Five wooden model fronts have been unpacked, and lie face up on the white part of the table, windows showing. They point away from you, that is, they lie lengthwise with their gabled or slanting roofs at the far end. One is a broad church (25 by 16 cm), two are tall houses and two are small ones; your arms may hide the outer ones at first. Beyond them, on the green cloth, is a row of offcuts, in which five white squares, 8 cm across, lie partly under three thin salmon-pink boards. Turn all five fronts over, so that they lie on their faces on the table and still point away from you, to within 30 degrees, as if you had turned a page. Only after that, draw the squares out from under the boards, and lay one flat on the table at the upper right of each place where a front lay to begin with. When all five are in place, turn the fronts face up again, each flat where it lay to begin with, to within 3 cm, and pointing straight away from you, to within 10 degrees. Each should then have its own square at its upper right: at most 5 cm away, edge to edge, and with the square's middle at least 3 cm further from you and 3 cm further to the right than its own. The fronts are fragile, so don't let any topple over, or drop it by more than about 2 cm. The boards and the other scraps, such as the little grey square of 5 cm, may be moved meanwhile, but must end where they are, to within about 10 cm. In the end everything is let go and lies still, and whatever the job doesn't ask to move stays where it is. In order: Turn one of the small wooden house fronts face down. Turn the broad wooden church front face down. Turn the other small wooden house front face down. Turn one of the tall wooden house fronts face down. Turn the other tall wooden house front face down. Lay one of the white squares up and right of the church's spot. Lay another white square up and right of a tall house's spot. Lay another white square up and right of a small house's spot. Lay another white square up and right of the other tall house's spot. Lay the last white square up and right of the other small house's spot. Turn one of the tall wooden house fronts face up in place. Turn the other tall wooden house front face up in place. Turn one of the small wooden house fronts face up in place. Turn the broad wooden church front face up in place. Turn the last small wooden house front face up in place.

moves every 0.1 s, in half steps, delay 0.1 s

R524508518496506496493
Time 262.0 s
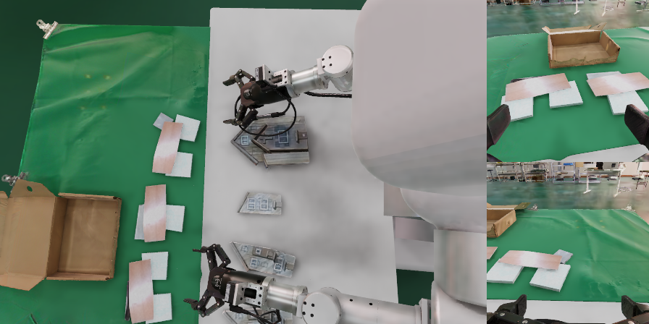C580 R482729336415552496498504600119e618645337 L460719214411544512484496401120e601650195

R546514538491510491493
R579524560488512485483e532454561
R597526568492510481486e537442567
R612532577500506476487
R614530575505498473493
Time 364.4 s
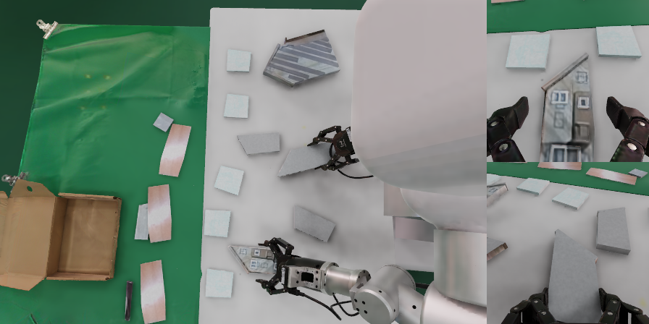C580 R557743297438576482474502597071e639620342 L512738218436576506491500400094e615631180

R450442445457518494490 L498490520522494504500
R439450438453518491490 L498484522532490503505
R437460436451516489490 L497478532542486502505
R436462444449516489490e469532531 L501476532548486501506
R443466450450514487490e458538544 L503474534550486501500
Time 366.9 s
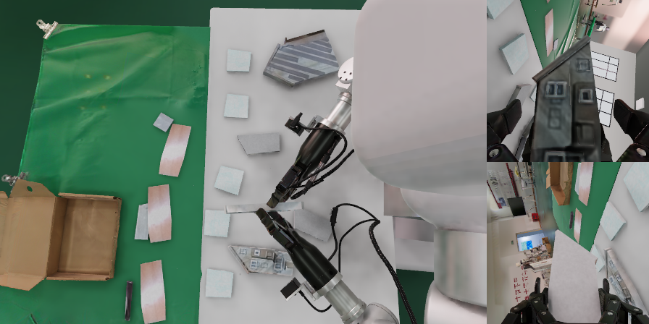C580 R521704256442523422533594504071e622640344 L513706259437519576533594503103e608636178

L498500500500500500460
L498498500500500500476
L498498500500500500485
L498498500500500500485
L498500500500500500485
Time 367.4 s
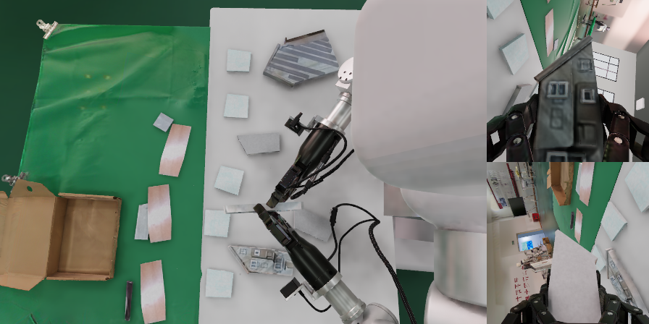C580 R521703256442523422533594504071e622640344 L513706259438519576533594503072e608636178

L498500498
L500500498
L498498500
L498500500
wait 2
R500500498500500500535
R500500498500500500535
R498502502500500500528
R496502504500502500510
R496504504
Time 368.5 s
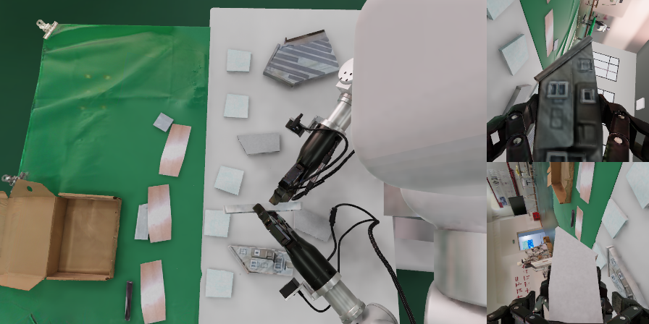C580 R522703255442523422532595503104e623640344 L513706259438519576533594503072e608636178

R496504504
R498502504
hold
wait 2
R516494520 L513500475496500502490
R530488541 L527500447490500503490
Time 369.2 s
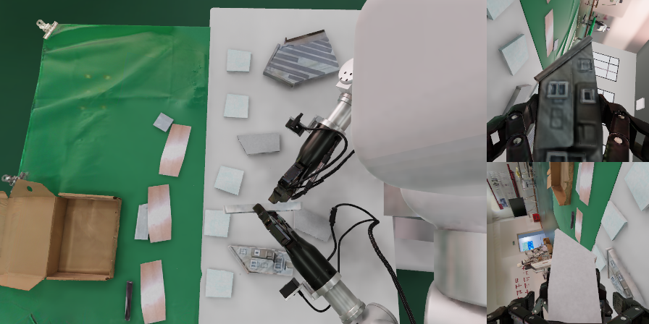C580 R522703256441523422532595503105e624639344 L513705258437519576533594503072e608636178

R526512560514506499500 L514526424469504507490
R513534567528514499500 L494542418453506515490
R494554561540520498500 L481544409446506518490
R477568551546524497500 L481546407443508516490
R473558549548520501495 L480544404443510514490
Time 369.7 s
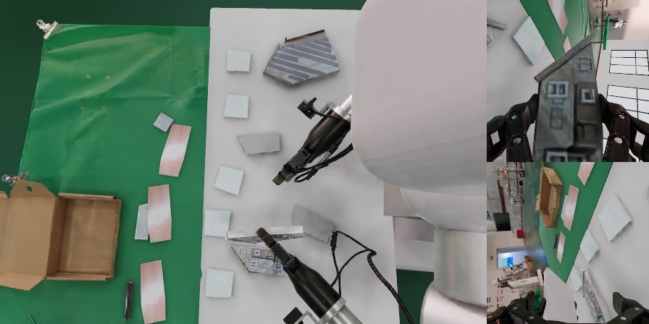C580 R524712272433540437535591522105e631631344 L513714238437538568522592468072e610628172

R479552548548516501495 L482540401443510514490
R485544552551510503493 L484538399441510514490
R491538549551504503500 L484536399443510514490
R497530547551496505500 L485532397443512512490
R498524544551488505500 L487532393443512510490
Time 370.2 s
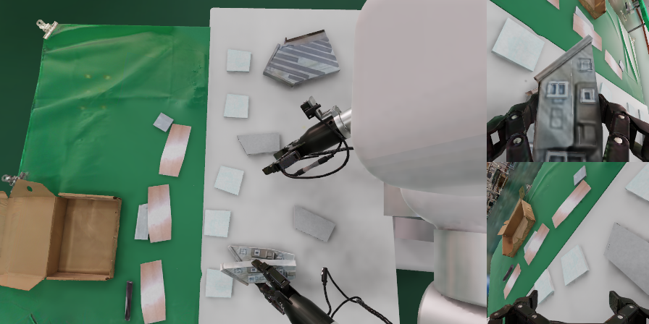C580 R519726288427562470537572559098e633630341 L509726212437562546506564424072e611620168

R500522540549482503500 L491530392443512510490
R500520538549476503500 L495530392443512508490
R498518536547472503500 L500532400446510505490
R500520536544470500500 L503536407452510503490
R499522534542470498500 L507544429464506500490
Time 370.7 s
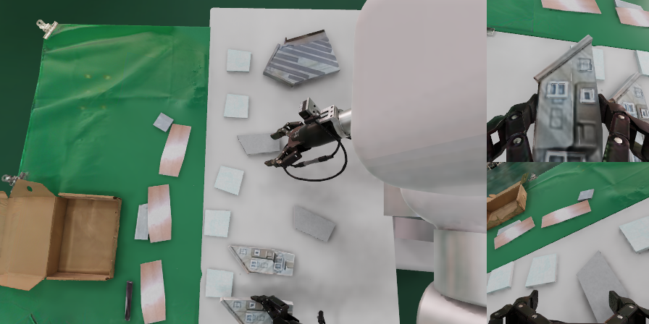C580 R520733300430570487520537591098e626633349 L508735184435574518493518402072e612618167

R495518531538470498500 L506548443472504501490
R496518524532472497500 L503542472484502500490
R496516522528476497500 L501536486494500501490
R498512516522480498500 L496518496498502500524e502522518
R499512514516484498500 L497504494500498500524
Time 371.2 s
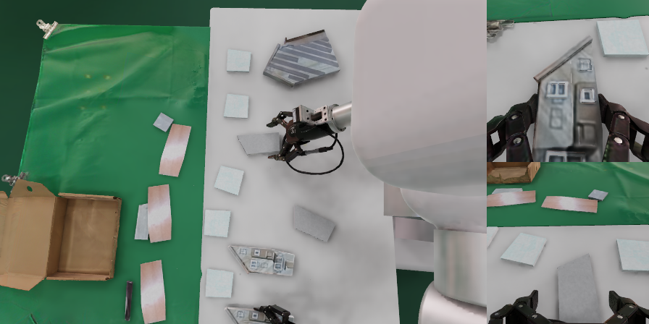C580 R521738308435576493496506600098e618636356 L510745175436577507490500400073e612624171

R499506508508492499500 L493496495498500502519
L496498498498500502507
L498484498e494480481
L498466498e492460463
L504468504
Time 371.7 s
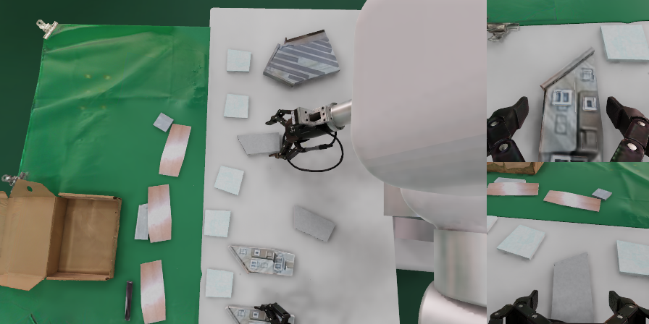C580 R521739310436576494492501600098e616636358 L508743174435576505492500400094e612624170

L507470505
L504482502
L500494500
hold
hold
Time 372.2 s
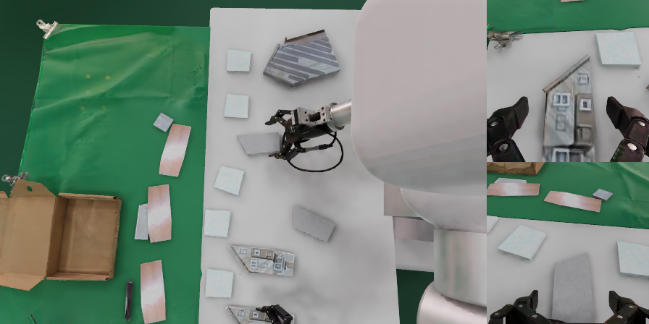C580 R521739310436576494491501600098e616636358 L509738174435576506491500400094e611617166

hold
R500516500
R500532500
R500534500
R498528502
R498516502500500500460
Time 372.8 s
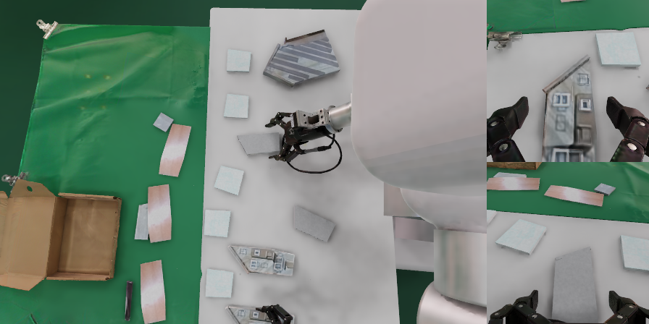C580 R521744309436576493491501600098e616638356 L509738174435576506491500400094e611617166

R498506502500500500460
R498500502500502500460
R498500504500502500477
R498502502500500500486
R500502502500500500486
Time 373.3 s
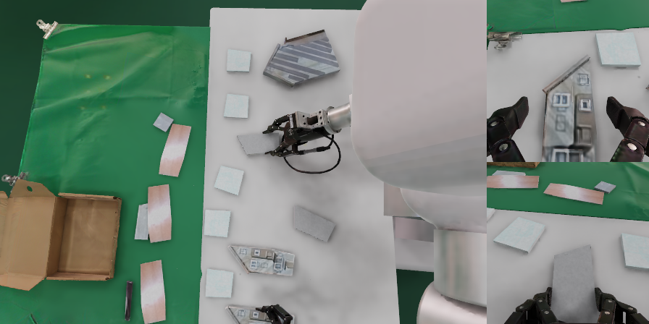C580 R521745309436576494491501600062e616638355 L509738174435576506491500400094e611618166

R500500502500500500486
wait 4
R497476494494504501490
R497450486488506501490
R488442463472512501490
R483448449460516500490
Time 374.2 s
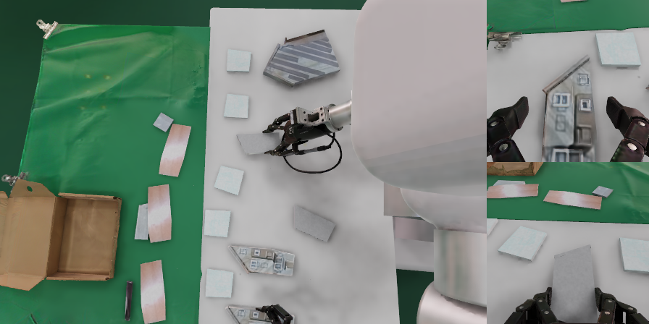C580 R520740307436576490495508600062e616636357 L509738174435576506491500400094e611617166

R478450444452518501490
R482454444450520499490
R486456445449520497490 L488494523512506499500
R488456445449520495490 L475488547522510496500
R491456447451520495490 L463482570533514493500
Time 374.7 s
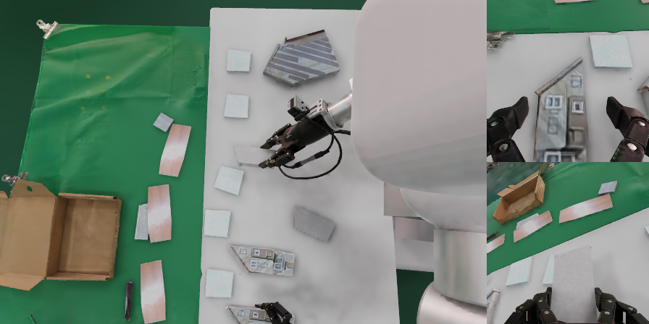C580 R516728293433568470513551585062e619633359 L508737178436576512489506401094e608617164

R491454447449520495490 L463480594541516490500
R495454450447520493490 L468474598545516485500
R496456458449520491490 L474470601548516481500
R498452460449520491490 L482460596546514475500
R500450460449520493490 L489454594545510471500
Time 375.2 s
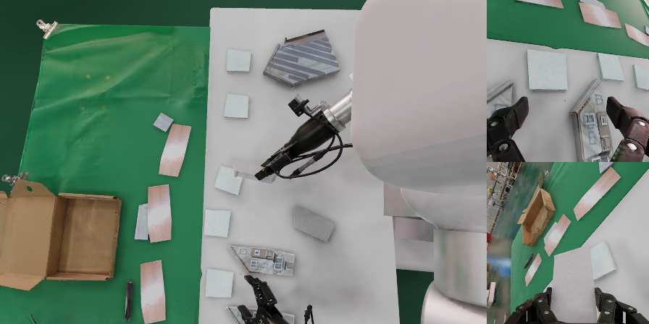C580 R514716280430553453531582548062e625631354 L500730204450571550482548414094e588615153

R504450463449520493490 L495446591543510467500
R507448467449520491490 L499440589541508466500
R507446471449520493490 L499432585537508464500
R509442473449520495490 L503428586534508458500
R510448479453520493490 L500422582530510457500
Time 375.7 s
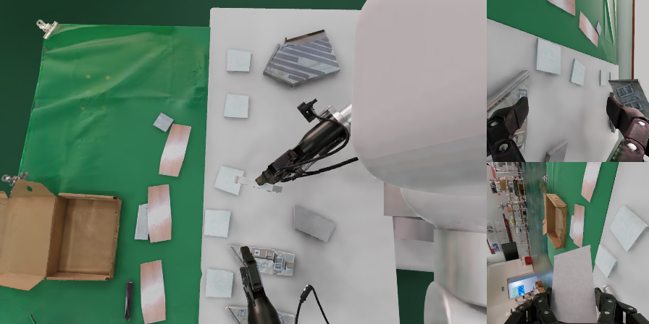C580 R515701270423532445540592498062e632630345 L502715229477558578501581441094e569617151

R510452481455518495490 L501420584528510457500
R508458481461516496490 L503418584522512456500
R504466483467514495490 L504416582517516454500
R490478479478508498490 L502430582512514463500
R477490474488504499490 L502448582509512469500
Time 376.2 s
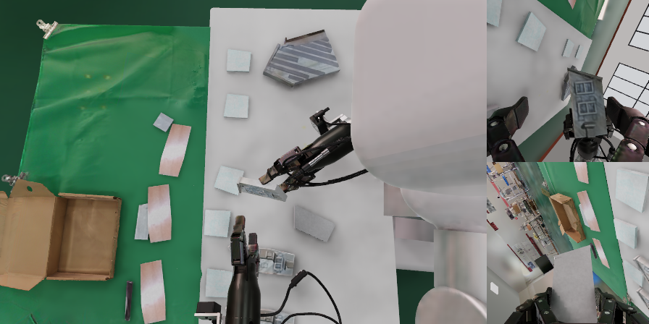C580 R516690266416517448541583461062e636629336 L505694251508543590534584457094e553624156

R480492484e497512468 L511484573504508483500
R491494491e503504474 L508512563
R496498502 L513520545
L512516535
L506510516
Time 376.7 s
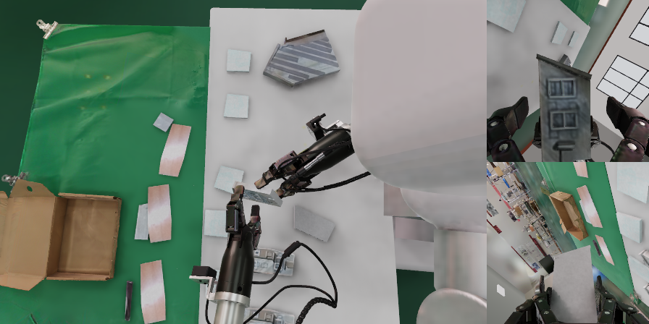C580 R513689264416515448541581458062e635631331 L506693267516539591540581458094e546630162

L504504504
L502502498500500498460
L502502498500500498460
L502502498500500498461
L502500500500500498480
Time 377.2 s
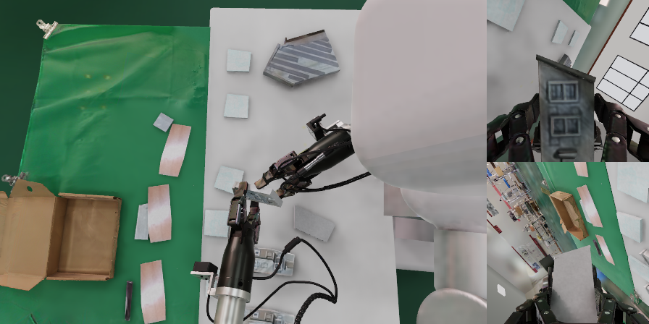C580 R513689264416515449540581458062e635631331 L507694268517539590540581457065e546631163

L500498500500500500485
L500498500500500500485
L500498500500500500485
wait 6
R500500500500500500536
R500500500500500500536
R498500502500500500528
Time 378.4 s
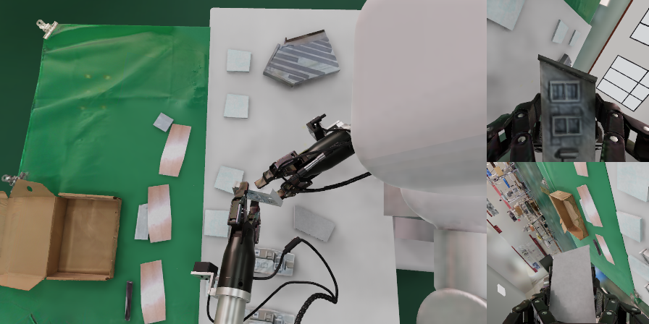C580 R513689263416515448541581457077e635631331 L507693268517539590541581458063e546631163

R498500502500500500510
hold
hold
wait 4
R524496518 L498498480496504504490
R550492533 L496496460491508511490
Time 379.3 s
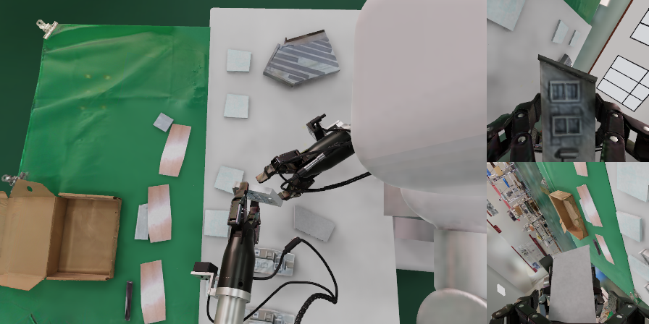C580 R514689264416515448540581457096e636630332 L507693268517540590540581457063e546630163

R557520544520494498495 L497518470480514524490
R549546549540488498495 L506540495474520537490
R527560548550486499489 L511548511474524541490
R510570543556484496491 L513550511472526543490
R505568546558484498486 L511552513472526545490
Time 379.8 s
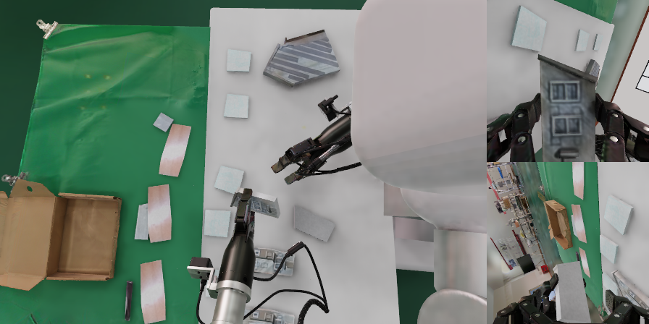C580 R524698275421531448544589486088e640622338 L507703263516563576508576436063e545626160

R505564550558484500490 L514552517474526545490
R510564555556486498486 L514554519476524543490
R512558557556486498490 L514552523478524542490
R518554560556484498486 L516550522480518536490
R520550562556484500490 L518546522481514530490
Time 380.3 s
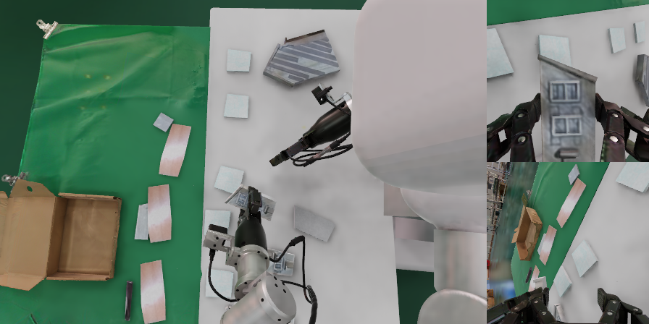C580 R525715290428557462543581540069e639620344 L506719264497584555466551421063e544628162

R523546566558486500485 L518546518480506524490
R525544568556488498489 L522546514478498518490
R527536570554488497485e505498489 L527548509473484513490
R530534573556488496490 L529550505471474509490
R534526573556486496490 L538546502474470503490
